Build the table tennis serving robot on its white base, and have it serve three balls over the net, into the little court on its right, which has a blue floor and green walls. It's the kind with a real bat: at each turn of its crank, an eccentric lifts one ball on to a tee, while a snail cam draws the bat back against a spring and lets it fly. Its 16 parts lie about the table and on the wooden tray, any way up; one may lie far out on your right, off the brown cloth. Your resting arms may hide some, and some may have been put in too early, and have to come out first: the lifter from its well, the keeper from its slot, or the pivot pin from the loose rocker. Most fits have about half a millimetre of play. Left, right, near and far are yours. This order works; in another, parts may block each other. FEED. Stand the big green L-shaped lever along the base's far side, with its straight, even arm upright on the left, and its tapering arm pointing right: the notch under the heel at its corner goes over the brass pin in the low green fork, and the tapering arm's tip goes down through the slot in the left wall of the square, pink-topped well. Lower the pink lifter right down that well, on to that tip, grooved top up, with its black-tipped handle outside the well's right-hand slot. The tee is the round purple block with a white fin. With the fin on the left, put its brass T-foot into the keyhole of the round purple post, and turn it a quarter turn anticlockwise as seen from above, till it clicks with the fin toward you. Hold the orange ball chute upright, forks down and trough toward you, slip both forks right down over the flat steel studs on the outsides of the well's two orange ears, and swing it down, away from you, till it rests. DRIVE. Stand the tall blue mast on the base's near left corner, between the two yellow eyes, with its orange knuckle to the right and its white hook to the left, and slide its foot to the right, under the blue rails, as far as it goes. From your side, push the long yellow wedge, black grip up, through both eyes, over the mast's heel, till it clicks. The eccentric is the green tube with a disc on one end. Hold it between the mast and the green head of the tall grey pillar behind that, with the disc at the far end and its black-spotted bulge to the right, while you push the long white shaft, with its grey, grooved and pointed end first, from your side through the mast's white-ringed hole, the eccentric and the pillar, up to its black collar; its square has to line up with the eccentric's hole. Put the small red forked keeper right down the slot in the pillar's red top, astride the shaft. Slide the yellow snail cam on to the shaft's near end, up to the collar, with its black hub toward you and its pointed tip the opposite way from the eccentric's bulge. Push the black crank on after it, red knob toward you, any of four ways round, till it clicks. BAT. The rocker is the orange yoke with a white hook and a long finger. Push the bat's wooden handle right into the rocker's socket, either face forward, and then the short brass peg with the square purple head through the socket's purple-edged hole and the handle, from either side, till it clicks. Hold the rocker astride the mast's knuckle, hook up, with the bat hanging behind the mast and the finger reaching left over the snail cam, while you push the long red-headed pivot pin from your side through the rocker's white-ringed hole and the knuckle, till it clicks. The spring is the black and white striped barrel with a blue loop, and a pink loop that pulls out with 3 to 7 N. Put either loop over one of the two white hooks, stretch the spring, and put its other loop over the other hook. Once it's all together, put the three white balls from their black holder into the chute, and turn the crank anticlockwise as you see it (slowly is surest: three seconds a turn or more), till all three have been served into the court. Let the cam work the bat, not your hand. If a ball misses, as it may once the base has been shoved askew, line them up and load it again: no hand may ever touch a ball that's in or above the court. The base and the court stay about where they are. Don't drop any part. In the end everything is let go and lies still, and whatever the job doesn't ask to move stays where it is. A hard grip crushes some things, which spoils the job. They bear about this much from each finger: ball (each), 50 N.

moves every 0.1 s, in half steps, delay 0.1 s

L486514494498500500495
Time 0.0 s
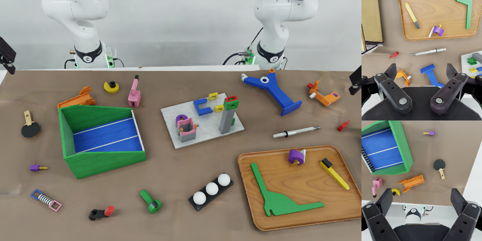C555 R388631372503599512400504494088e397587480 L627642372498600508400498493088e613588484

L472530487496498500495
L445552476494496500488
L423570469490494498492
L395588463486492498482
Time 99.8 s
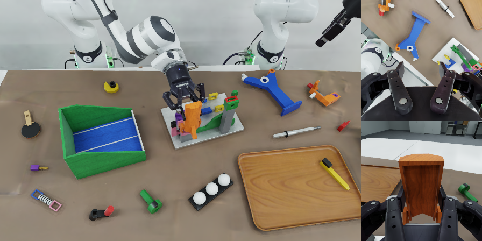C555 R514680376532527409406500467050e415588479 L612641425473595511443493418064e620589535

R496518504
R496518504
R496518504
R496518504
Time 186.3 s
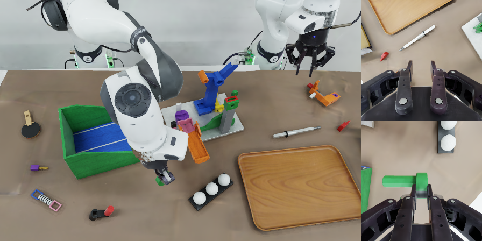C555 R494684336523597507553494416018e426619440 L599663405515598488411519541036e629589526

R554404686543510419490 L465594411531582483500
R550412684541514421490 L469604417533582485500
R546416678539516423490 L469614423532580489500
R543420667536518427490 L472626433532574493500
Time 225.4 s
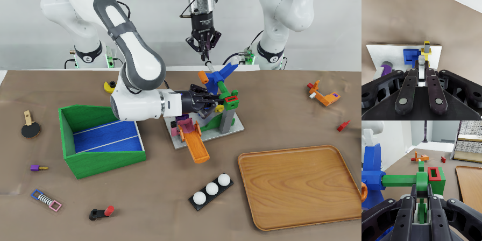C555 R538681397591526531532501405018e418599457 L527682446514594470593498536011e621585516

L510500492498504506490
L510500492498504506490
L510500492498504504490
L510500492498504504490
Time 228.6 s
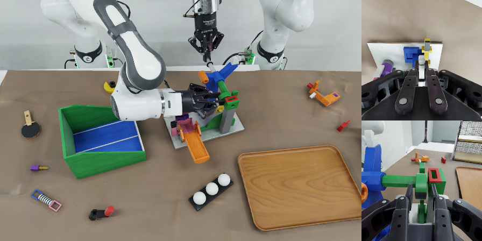C555 R538680397591526532533501405031e418599457 L529682444510594469594501534011e624586518

L509502470
L509502468
L509504468
L509504466
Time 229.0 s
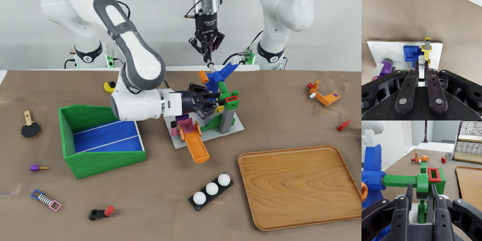C555 R538680397591526532533500405031e418599457 L529681443510595469594501535011e624586517

L509504466
L509504464
L509504464
L509506462
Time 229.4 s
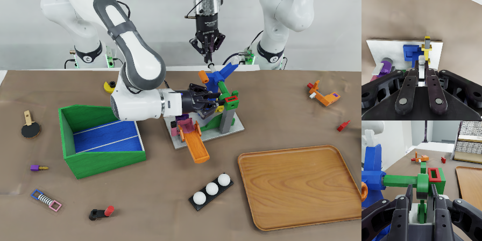C555 R538680397591526532533500405031e418599457 L529681442510595469594501535011e624586517

L511506460
L512506454
L513506454
L514506452
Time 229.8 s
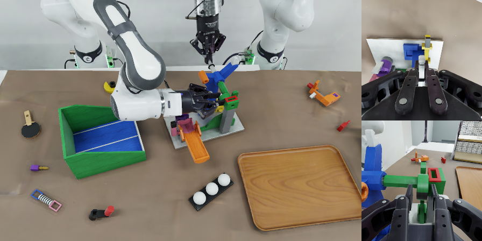C555 R538680397591526532533500405031e418599457 L530681441509595470594502535011e624586517

L514508452
L514508452
L514508450
L516508444
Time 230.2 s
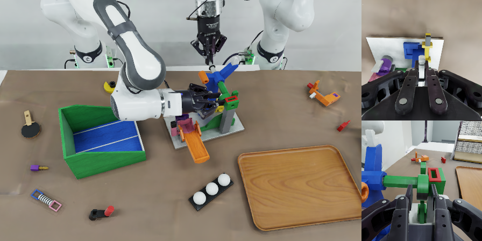C555 R538680397591526532533501405031e418599457 L530681440509595470594502535011e624586517

L516508442
L518508437
R500500500 L500500500500500500490
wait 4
L502502492
L504504488
L504504488
L507504482
L509502476498500500490
L511502472
L513502466
L515502462
L517502457
L518502453
L520502447
L522502443
L500500500500500500490
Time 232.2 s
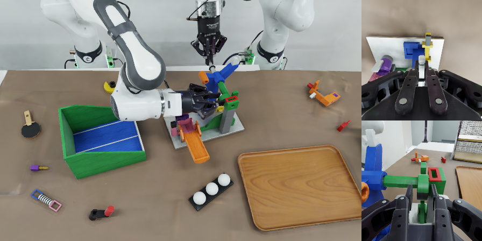C555 R538680397591526532533501405031e418599457 L530681439509595470594502535011e624586517

L500500500
hold
hold
hold
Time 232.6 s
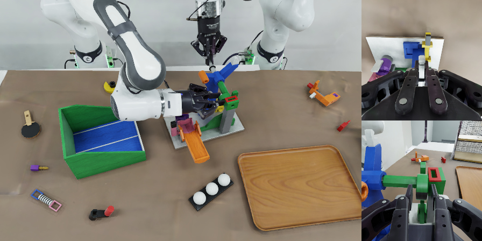C555 R538680397591526532533501405031e418599457 L530681439509595470594502534011e624586518

L498500502498500500490
L494504506496502498490
L494504508
L494504506
L494504506
L494504506
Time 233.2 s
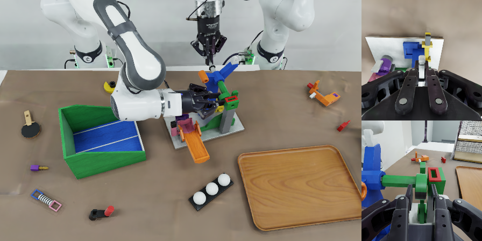C555 R538680397591526532533501405031e418599457 L530681440510595469594502534011e624586518

L494504506
L494504506
L494504506
L494504506
L494504506
L496502500
L498502494
L498502494
L498504490496502498490
L498504488
L500504486
L501504484
L503504478
L505504474
L505504468
L507504464
L509504462
L509504458496502496490
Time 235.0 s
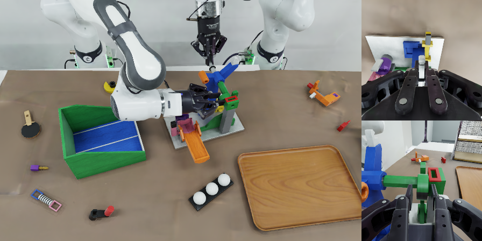C555 R538680397591526532533501405031e418599457 L530681439509595469594502535011e624586518

L512504454496502496490
L514504452496502496490
L514504448496504496490
L516504444496504496490
L516504444496502496490
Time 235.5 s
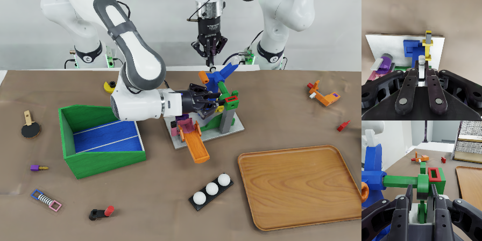C555 R538680397591526532533501405031e418599457 L531681438509595469594502535011e623586518

L518504441496502494490
L518504435496502494490
L518504433496502494490
L520504431496502494490
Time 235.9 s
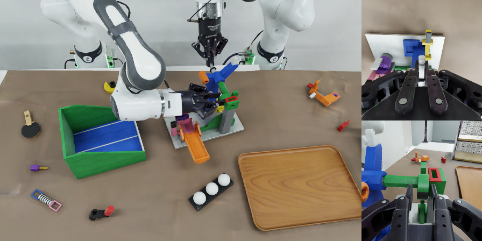C555 R538680397591526532533501405031e418599457 L531681437509595469594502535011e623586518

L520502431496502496490
L518502439496504496490
L518500437494504496490
L518500435494502496490
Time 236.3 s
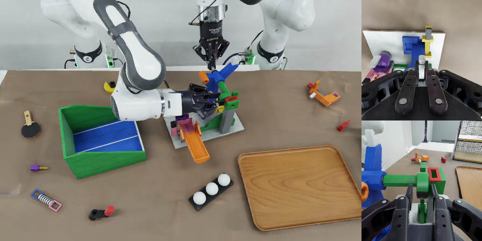C555 R538680397591526532533501405031e418599457 L533682433509595469594502535012e622586517

L516500440494502496490
L516500442496502494490
L516500438496504494490
L518500437496504494490
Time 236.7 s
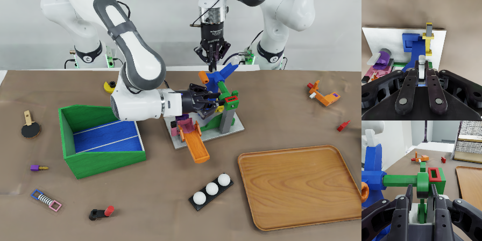C555 R538680397591526532533501405031e418599457 L533682432509595469594502535011e622586517

L500500500500500500490
hold
hold
hold
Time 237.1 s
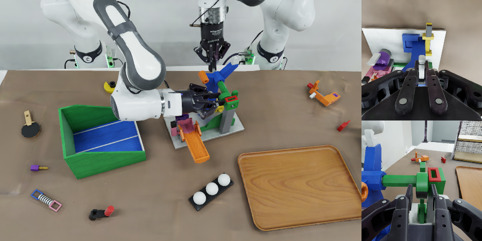C555 R538680397591526532533501405031e418599457 L533682432509595469594502535011e622586517

hold
L500498496500500500514
L500498496500500500513
L500498496500500500513
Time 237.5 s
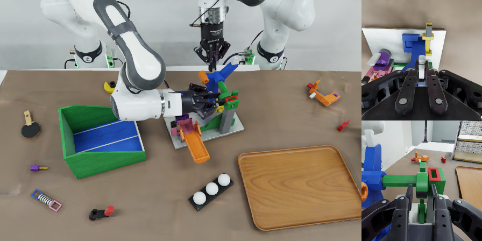C555 R538680397591526532533501405031e418599457 L533682432509595469594502535020e622586517

hold
hold
L502506502
L500506502
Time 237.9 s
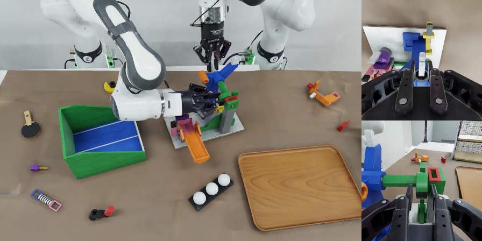C555 R538680397591526532533501405031e418599457 L533681432509595469593503535025e622586517

L500506502
L500506502
L500504502
L502504500
R480496493 L502504500
R462490487
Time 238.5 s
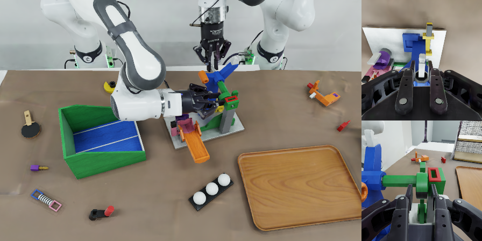C555 R537680396591526531532501405031e417599457 L533682432509595469594502535025e622586517

R431482478
R405474475500498502500
R371464482498498514500 L498480504
R346458491493498524500 L496460510
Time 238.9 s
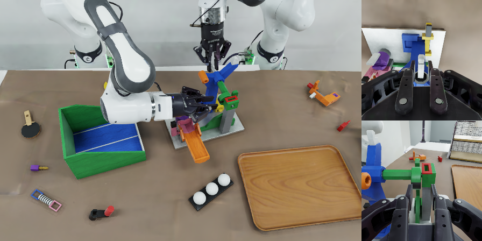C555 R527678390591527530531500405031e414597459 L533682432509595470594502535025e623586517

R330448512491498534500 L493422520498498500500
R321440532489498540500 L491392528
R320438550487498544500 L505364524498482496500
R320440560487498544500 L519350521498468494500
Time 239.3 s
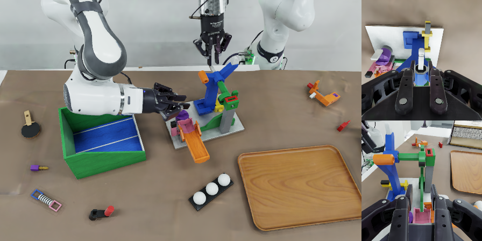C555 R502671388584546528532500405031e408591471 L533670434512594468593501536025e624586518

R322444566487500544500 L552366500498450490506
R324446570487500544500 L579386479498438488506
R324448572487500542500 L612428452498430486508
R327448574489500542500 L632458430497424482500
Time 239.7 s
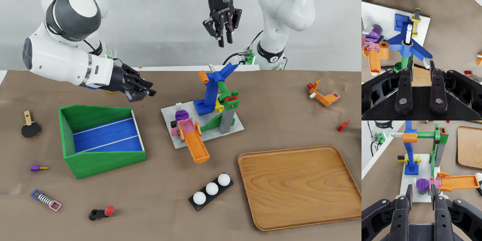C555 R479663393573564524532500405031e405585488 L543653433524592470582497557030e625587521

R327446574489500540500 L643490419495424480500
R329446574489500540500 L645512413495426480500
R331446575489500538500 L641532411495430480500
R333448575489500536500 L641544413497432480500
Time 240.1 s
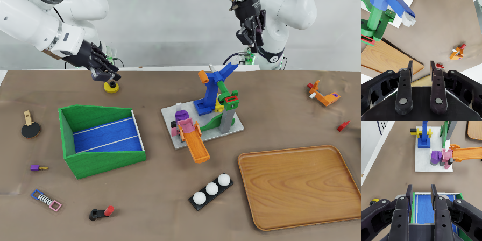C555 R449654401554582518532500405031e403584507 L571650421543588482551492585033e621586520

R342450573491500532500 L639554414497434480506
R348452571491500530500 L639562416497436480506
R364458564493498524500 L637568418497436480506
R376462556493496520500 L635574418495438480500
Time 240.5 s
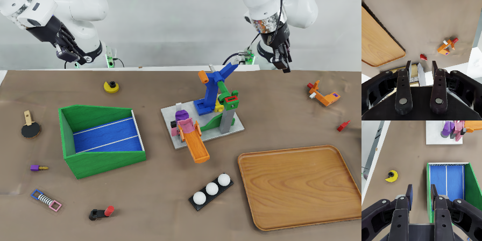C555 R428647407541590513530500404031e403585517 L592658411554584495524490597039e616585515

R396470547495494516500 L631582416495440482500
R411472541498492512500 L629590418495442482500
R443482532500492506500 L627600420495444482500
R469488525500490502500 L627606424495444482500
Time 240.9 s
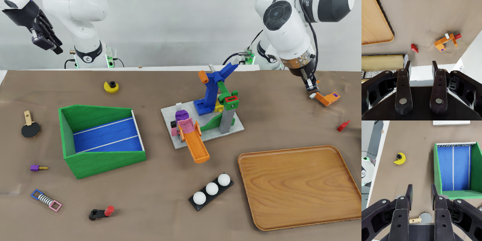C555 R411642412532594509528500404031e404587523 L617672400561578513489492599039e610585500

R485494520502490500500 L624616432495444482500
R491496520502490500500 L622624436497446482500
R493496520502490500500 L610628448497450484500
R493496518502490500500 L597630457497454484500
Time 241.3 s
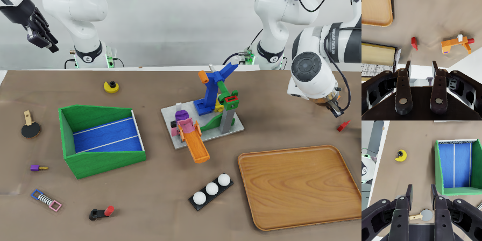C555 R410642413531595509529500404031e404587524 L637689394561574529462496592039e606588483

R493494516502492498500 L575624472496462488500
R496496510 L556618486496468490500
R498496506 L542596497496478494500
L534578505496486498500
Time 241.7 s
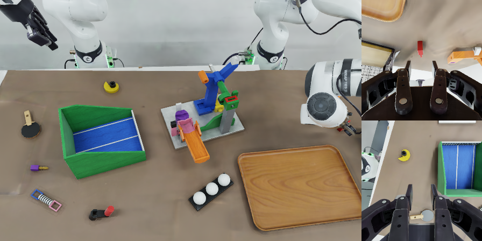C555 R409641414531594511532501405031e404587524 L649706393561570538447500585039e605594470

L520548503498492500500
L510528502498494502500
L502518498
L498514498
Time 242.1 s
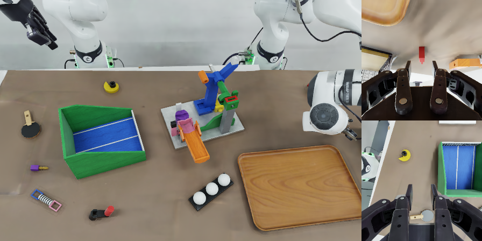C555 R409641414531594511532501405031e403587524 L651710394560569540445500584039e605596466

L498514496
L498514496
L498514498
L498514500
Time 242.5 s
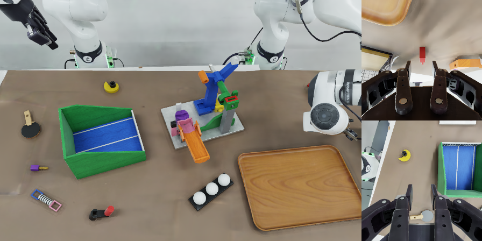C555 R409641415531594511533501405031e403587524 L652710393560570539445501583039e606596466

L496512500
L494510500
L494506500
L494502500
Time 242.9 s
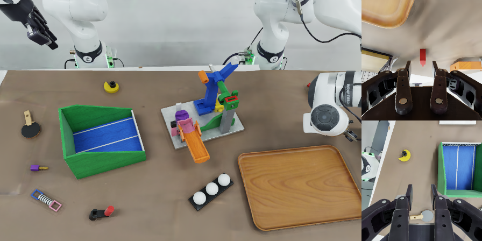C555 R409641415532594511533501405031e403587524 L652712393560570539444501583039e606596465

L496500500
hold
hold
hold
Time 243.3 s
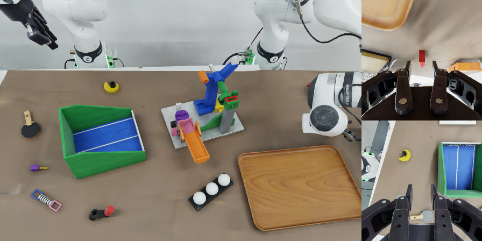C555 R409641415532594511533501405031e403587524 L651712394559570540444500583039e606596465

hold
L500496498
hold
hold
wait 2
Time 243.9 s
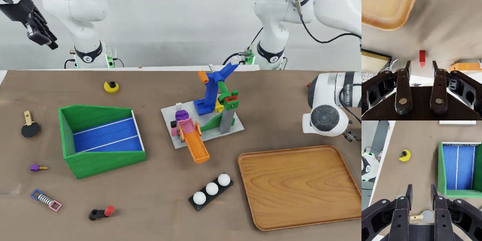C555 R409641415531594511532501405031e403587524 L651712393559570540444501583039e606596465

hold
L510508508
L518518513
L527530521
L533542527
L533544527
L533540525
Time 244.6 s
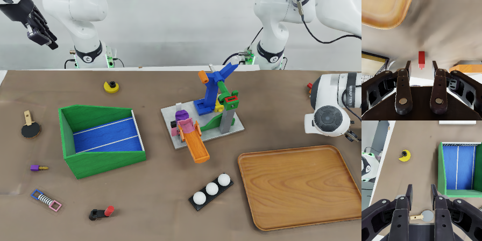C555 R409641415531594511532501405031e403587524 L654716396557571541442499582039e607597465

L529530519
L528522513498506496500
L522514507498506494500
L518508503498506494500
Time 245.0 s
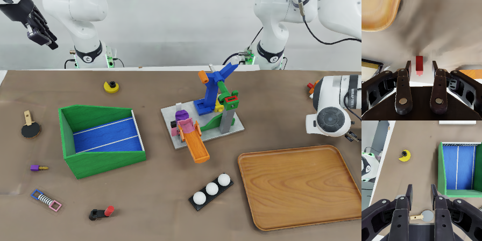C555 R409641415531594511532501405031e403587524 L656720399556572542442498581039e608597464

L516504501498506492500
L516502499498506492500
L516502499498506492500
L516502499498506492500
L512502500500506494500
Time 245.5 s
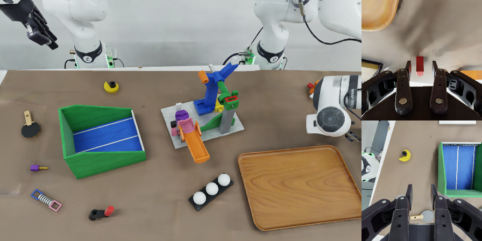C555 R409641415531594511532501405031e403587524 L658720399557571541443500582039e608597464

L506502502
L502500500500502498460
L500500500500500498460
L500498498500500500462
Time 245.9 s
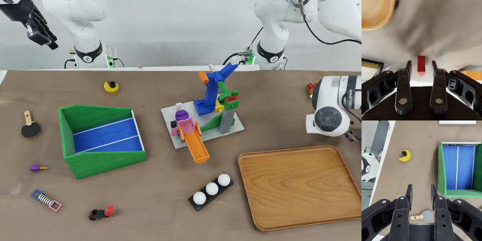C555 R409641415531594511532501405031e403587524 L659721399559570540444500583022e608597464

L498498498500500500477
L498498500500500500486
L500500500500500500486
L500500500500500500486
